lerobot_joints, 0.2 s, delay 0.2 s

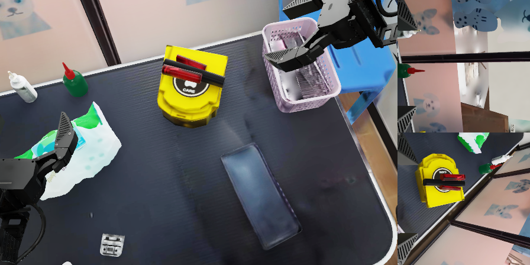R joints -30 -46 14 -115 -13 67 62, 534 -215 227, 37 56 -74, 83 -55 0, 101. L joints 22 12 8 -135 12 31 -9, 485 233 198, 96 -16 -24, -17 -99 0, 108. Camera 142 -1 827, 36 -7 -93, -19 -98 0
{"right_j1.pos": -29.6, "right_j2.pos": -46.4, "right_j3.pos": 13.7, "right_j4.pos": -114.5, "right_j5.pos": -12.8, "right_j6.pos": 67.3, "right_j7.pos": 61.7, "right_grip.pos": 94, "left_j1.pos": 21.6, "left_j2.pos": 11.5, "left_j3.pos": 8.4, "left_j4.pos": -134.6, "left_j5.pos": 11.6, "left_j6.pos": 31.0, "left_j7.pos": -8.6, "left_grip.pos": 100}

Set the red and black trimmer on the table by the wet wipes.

{"right_j1.pos": -37.6, "right_j2.pos": -37.0, "right_j3.pos": 26.0, "right_j4.pos": -110.3, "right_j5.pos": -9.0, "right_j6.pos": 68.7, "right_j7.pos": 58.7, "right_grip.pos": 94, "left_j1.pos": 21.6, "left_j2.pos": 11.5, "left_j3.pos": 8.4, "left_j4.pos": -134.6, "left_j5.pos": 11.6, "left_j6.pos": 31.0, "left_j7.pos": -8.6, "left_grip.pos": 100}
